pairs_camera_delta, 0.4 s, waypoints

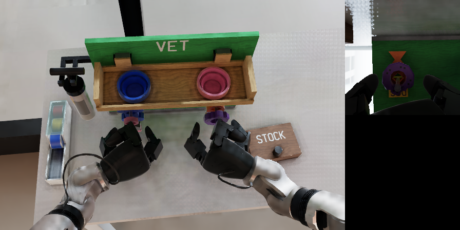R 87 23 757, -9 -72 69, -100 7 -5, 66, tips -15 43 130, -17 119 128, -47 42 59. L -87 38 773, -7 -67 74, 100 -4 6, 57, tips 11 51 126, 12 118 134, 45 42 55. Camera 776, 0 -44 -90

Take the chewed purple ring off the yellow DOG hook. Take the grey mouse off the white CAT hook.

R: position x=+4 y=-12 z=+9 rotation rx=-0.5 ry=+0.8 rz=+0.8 grip=+2 thumb thumb_x=+0 thumb_y=+1 thumb_z=+0 index index_x=+0 index_y=-1 index_z=+0 middle middle_x=+0 middle_y=+0 middle_z=+0 | L: position x=+0 y=-9 z=+7 rotation rx=+0.2 ry=-0.1 rz=-0.2 grip=-6 thumb thumb_x=+0 thumb_y=-1 thumb_z=+0 index index_x=+0 index_y=+1 index_z=+0
